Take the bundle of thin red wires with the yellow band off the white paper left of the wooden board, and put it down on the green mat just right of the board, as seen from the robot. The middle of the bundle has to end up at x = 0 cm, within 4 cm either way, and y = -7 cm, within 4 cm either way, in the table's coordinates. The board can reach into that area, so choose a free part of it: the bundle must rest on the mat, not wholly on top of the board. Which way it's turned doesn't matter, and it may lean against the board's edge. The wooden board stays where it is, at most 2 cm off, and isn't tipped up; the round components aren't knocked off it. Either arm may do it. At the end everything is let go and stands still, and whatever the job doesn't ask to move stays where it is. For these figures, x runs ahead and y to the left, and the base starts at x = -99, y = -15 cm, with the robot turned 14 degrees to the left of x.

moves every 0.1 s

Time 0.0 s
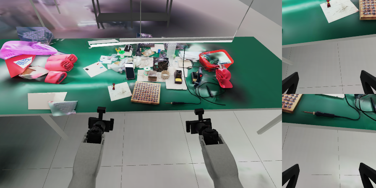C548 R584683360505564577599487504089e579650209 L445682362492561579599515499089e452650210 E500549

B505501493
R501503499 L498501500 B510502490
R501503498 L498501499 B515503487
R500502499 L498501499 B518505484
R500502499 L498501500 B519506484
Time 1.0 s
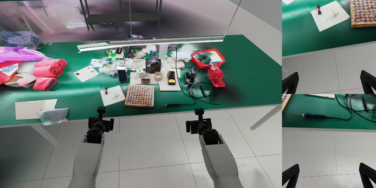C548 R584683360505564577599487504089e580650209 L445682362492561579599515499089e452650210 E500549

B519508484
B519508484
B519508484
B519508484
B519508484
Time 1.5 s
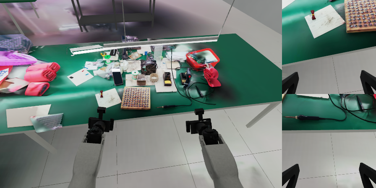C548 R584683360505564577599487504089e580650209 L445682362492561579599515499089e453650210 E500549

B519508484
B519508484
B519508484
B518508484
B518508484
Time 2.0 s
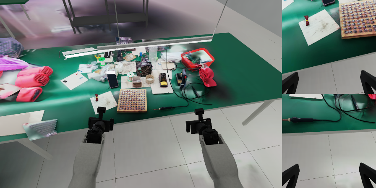C548 R584683360505564577599487504089e580650209 L445682362492561579599515499089e453650210 E500549

B518508484
B519508484
B519508484
B519508484
B519508484
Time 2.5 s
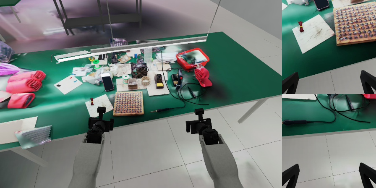C548 R584683360505564577599487504089e579650209 L445682362492561579599515499089e452650210 E500549

B518508484
B518508484
B518508484
B518508484
B519508484
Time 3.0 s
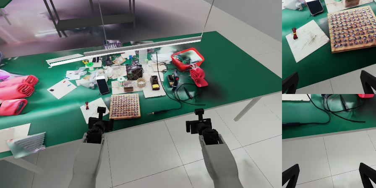C548 R584683360505564577599487504089e580650209 L445682362492561579599515499089e453650210 E500549

B519508484
B519508484
B519508484
B518508484
B518508484
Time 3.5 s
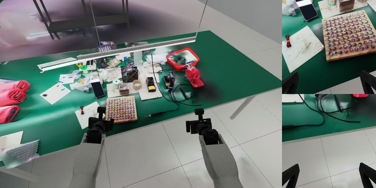C548 R584683360505564577599487504089e579650209 L445682362492561579599515499089e452650210 E500549

B518508484
B518508484
B518508484
B518508484
B518507484
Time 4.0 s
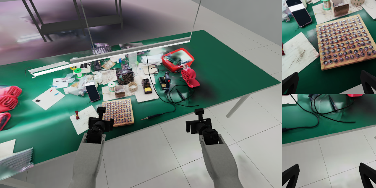C548 R584683360505564577599487504089e579650209 L445682362492561579599515499089e452650210 E500549

B518507484
B519507484
B519507484
B519506484
B519506484
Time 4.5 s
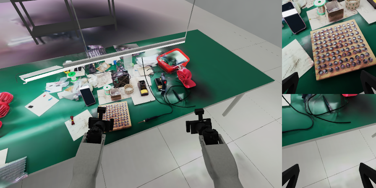C548 R584683360505564577599487504089e579650209 L445682362492561579599515499089e453650210 E500549

B519505484
B519505484
B519504484
B520504484
B520503484
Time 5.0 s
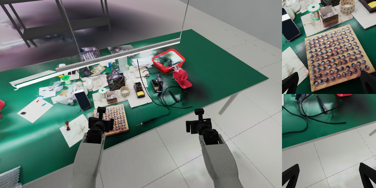C548 R584683360505564577599487504089e580650209 L445682362492561579599515499089e453650210 E500549

B520503484
B520503484
B520502484
B521502484
B521502484
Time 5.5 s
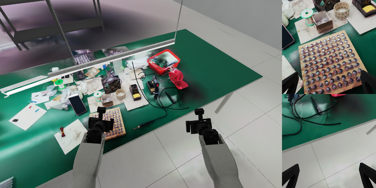C548 R584683360505564577599487504089e579650209 L445682362492561579599515499089e452650210 E500549

B521502484
B521503484
B520503484
B520503484
B520502484
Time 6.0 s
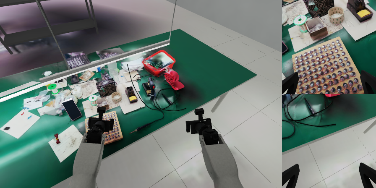C548 R584683360505564577599487504089e580650209 L445682362492561579599515499089e453650210 E500549

B521502484
B516501489
B511500494
B507499497
hold
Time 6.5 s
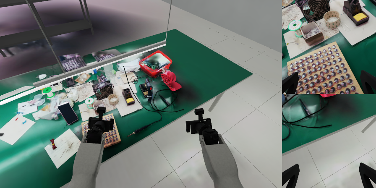C548 R584683360505564577599487504089e580650209 L445682362492561579599515499089e452650210 E500549

hold
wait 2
L489502498498498499500
L479504495497496498500
L462507492495492497500
L453509490493490496500
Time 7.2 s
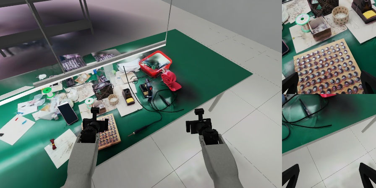C548 R584683360505564577599487504089e580650209 L434683359488565575599512506089e452650211 E500549

L446512489491489495494
L443512489491488494494
L441511490492488494487
L440511489492488494491
L440513489491488494486
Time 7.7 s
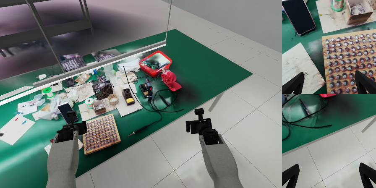C548 R584683360505564577599487504089e580650209 L404691352480577560596504526071e447649216 E500549

L440513489491487495491
L441513491491487495485
L437513489490488495491e422478504
L428518486489487495486e421474508
L415522482487484494491e427471516
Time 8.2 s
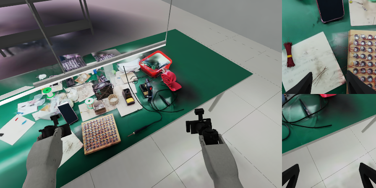C548 R584683360505564577599487504089e580650209 L383698348480586546590498543047e428644220 E500549

L413524482487484494487e439472523
L415523484488484495492e452474529
L431522489492488498493e464477525
L455521495497494499500
L483522500
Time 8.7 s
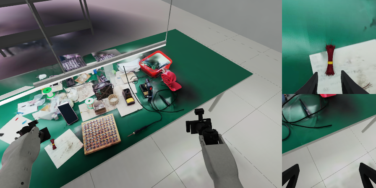C548 R584683360505564577599487504089e580650209 L352710342477592531581500559033e409634229 E500549

L497527500
L500521499
L500514500e491494504
L499505503e488493502
L495499502
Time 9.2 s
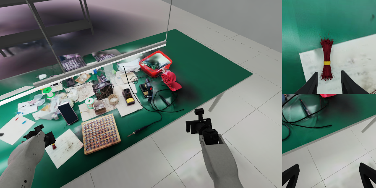C548 R584683360505564577599487504089e580650209 L355721341480593530581499558033e408633232 E500549

L492495502
L496497501
hold
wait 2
L500510502
L499520504
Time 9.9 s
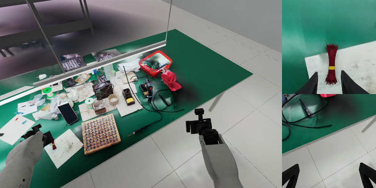C548 R584683360505564577599487504089e580650209 L352721342478593530581500559033e407632233 E500549

L499524503
L500522503
L501519503
L502517502
L502512502500500500495
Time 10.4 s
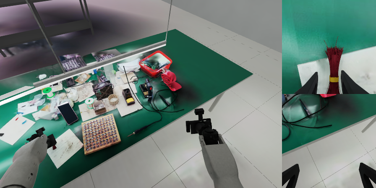C548 R584683360505564577599487504089e580650209 L351731342478593530581500559032e409631240 E500549

L502508502500500500495
L501505502500500500492e497497505
L501503502500501500494e496497503
L499500501500500500475
L499500499500500500478
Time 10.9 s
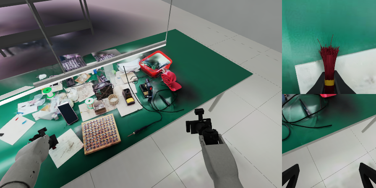C548 R584683360505564577599487504089e580650209 L352733343478593530581500559013e409630242 E500549

L500501499499500500488
L500501500500500500488
L500500500500500500488
L500492499
L500484500
L500471500
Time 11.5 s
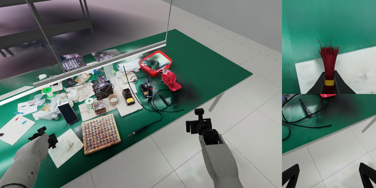C548 R584683360505564577599487504089e580650209 L353731343478593531581499559013e408630241 E500549

L498462498
L498475498
L498493497
L500503496
L502503498
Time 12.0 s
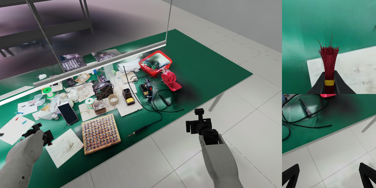C548 R584683360505564577599487504089e580650209 L351720344477592531581500559013e405630234 E500549

L502503498
L502503498
L502502499
hold
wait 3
L509494503500502500490
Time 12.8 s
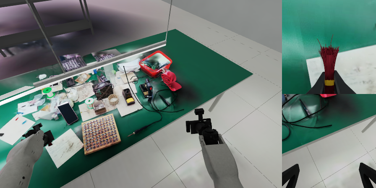C548 R584683360505564577599487504089e580650209 L352720343478593530581500559013e406631234 E500549

L519488505500503500490
L536486511500505500490
L547488516501506499490
L557493519501507499490e506505496
L563497518501508499490e507504499
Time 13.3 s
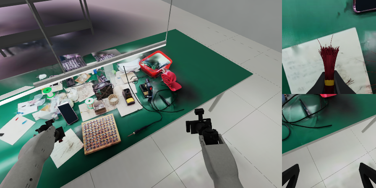C548 R584683360505564577599487504089e580650209 L373717349481593531587500550013e409633232 E500549

L560497519501508500490
L555494522501507500490
L560497522501508500490
L565497524501508499490e512503513
L564497523501508500490e511501515
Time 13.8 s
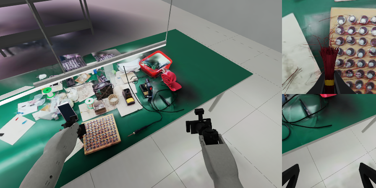C548 R584683360505564577599487504089e580650209 L405718356487594532593501537013e417637235 E500549

L559494524502508500490
L552490526503506501490
L559493525502507500490
L565496523501508499490e517500522
L565497522501508499490e517498524
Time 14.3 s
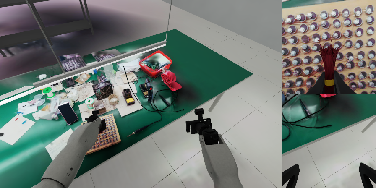C548 R584683360505564577599487504089e579650209 L436717366492593535597500523013e426638243 E500549

L557494524502507499490
L552493526502506500490
L553497524502506500490
L555502521501507500490
L544511517501504500490e520493526
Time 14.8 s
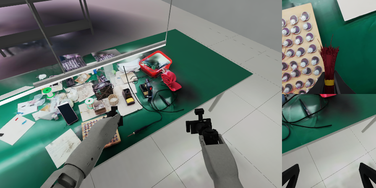C548 R584683360505564577599487504089e579650209 L462719375495593536599501512013e437637254 E500549

L533518515501502500490e518492525
L515521512
L502522510
L498520505
L499518503
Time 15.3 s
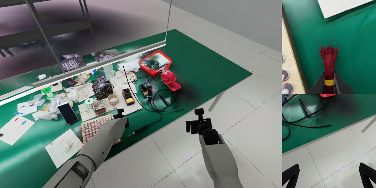C548 R584683360505564577599487504089e579650209 L467731377495593536599501511013e444635262 E500549

L500512503
L502507505
L500501505
L500498504
L500498503
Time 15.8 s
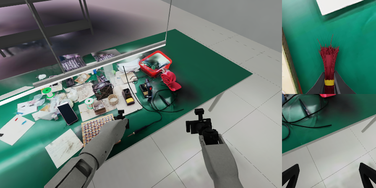C548 R584683360505564577599487504089e579650209 L468734378495593537599501511013e446634264 E500549

L499498503
L499499502
L500499502
L500499502
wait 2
L500499501500500500514
L500499501500500500512
L500499500500500499510
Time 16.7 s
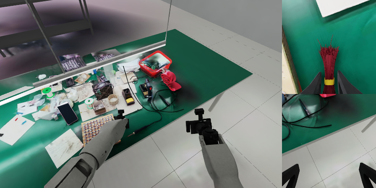C548 R584683360505564577599487504089e579650209 L468733378495593537599501511023e446634264 E500549

hold
hold
hold
L500489500
L500477500
L499462498503500500517
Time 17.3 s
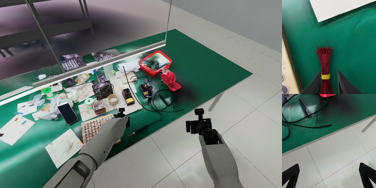C548 R584683360505564577599487504089e579650209 L470726379496592538599500510027e444635262 E500549

L496455495505500501517
L496461490504500501519
L499469488503500500512
L500485491502500500506
L499498494e490499497
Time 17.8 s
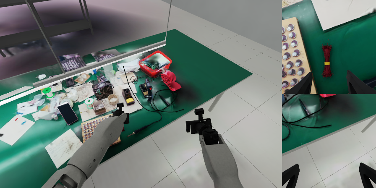C548 R584683360505564577599487504089e579650209 L470710376496590544599499511050e436638253 E500549

L497503498e493497502
L496500500
L495497503
L496497503
hold
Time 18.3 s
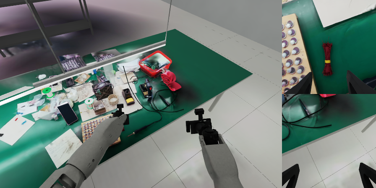C548 R584683360505564577599487504089e579650209 L469711376496590543599500511050e434637253 E500549

hold
hold
hold
hold
hold
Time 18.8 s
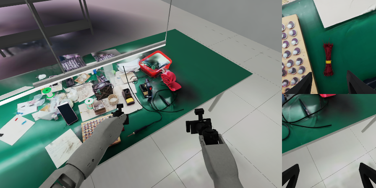C548 R584683360505564577599487504089e579650209 L469711376495590544599500511050e434637253 E500549

hold
hold
hold
hold
hold
